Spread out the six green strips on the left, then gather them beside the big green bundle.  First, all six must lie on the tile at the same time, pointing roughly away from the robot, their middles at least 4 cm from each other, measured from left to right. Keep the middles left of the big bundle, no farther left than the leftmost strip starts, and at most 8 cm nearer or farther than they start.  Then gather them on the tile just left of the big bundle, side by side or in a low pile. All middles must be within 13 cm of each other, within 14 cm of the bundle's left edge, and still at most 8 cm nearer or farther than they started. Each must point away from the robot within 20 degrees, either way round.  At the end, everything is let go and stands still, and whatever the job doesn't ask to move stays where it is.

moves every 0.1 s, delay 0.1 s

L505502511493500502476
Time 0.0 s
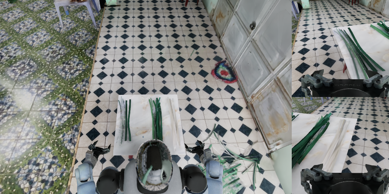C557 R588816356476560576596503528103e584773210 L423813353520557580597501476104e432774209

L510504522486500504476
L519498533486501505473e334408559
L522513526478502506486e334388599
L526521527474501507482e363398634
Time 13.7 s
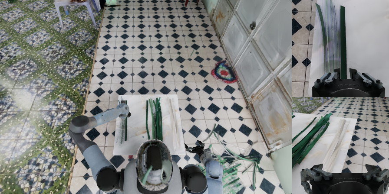C557 R588816356476560576596503528103e584773210 L458844419500596527600499505024e401727343

L498507500
L498503500
L499502500500500500485
L499501500500500500485
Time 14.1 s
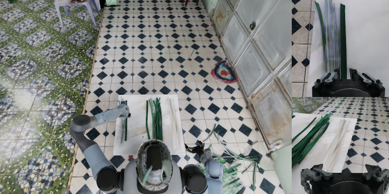C557 R588816356476560576596503528103e584773210 L457845419499596527600499504020e402726344

L499501499500500501490
L499502499
L500502499
L500502498
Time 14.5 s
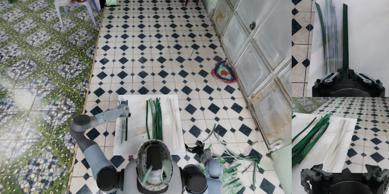C557 R588816356476560576596503528103e584773210 L457845419499596527600500504011e403726344

L500501498
L500497498
L501493499
L503490500
L504487502
L504490502
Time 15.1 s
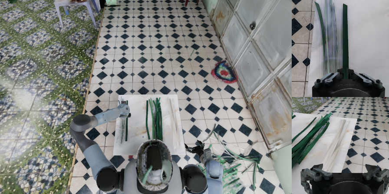C557 R588816356476560576596503528103e584773210 L458843418498597526600501504010e403725345

L503494503
L502495503
L502495503
L502496503
L502495503
L502496503
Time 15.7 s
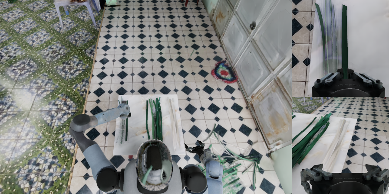C557 R588816356476560576596503528103e584773210 L458842418498596526600501504010e403725345

L501497502
hold
hold
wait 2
L500496500499501499515
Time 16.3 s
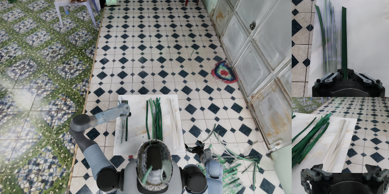C557 R588816356476560576596503528103e584773210 L458842419498596527600500504010e402724344

L500492500499502499515
L500493502501501500511
L501498501
hold
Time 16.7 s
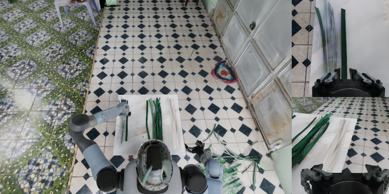C557 R588816356476560576596503528103e584773210 L458839419500596526600500503024e402723344

hold
hold
L499504500
L499508500
L499512499
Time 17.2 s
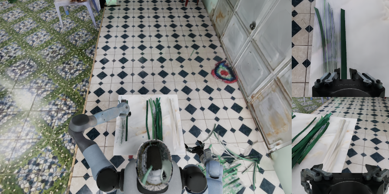C557 R588816356476560576596503528103e584773210 L459841419500596527600500503024e402724344

L499514499
L498513499
L498512499
L497508499
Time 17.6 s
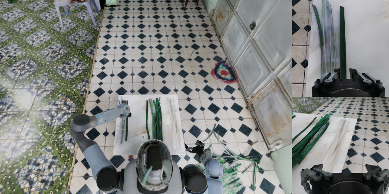C557 R588816356476560576596503528103e584773210 L459844420500596527600499503024e403726345

L497505498
L497504498499499501485e503496502
L497503498499499501485e503496502
L498502500500500501489
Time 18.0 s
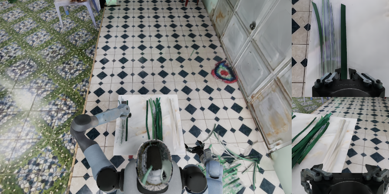C557 R588816356476560576596503528103e584773210 L459845419499596526600500503015e403726345

L498501500500500500495
L498501499500500500495
L498501499499500500495
L500497499
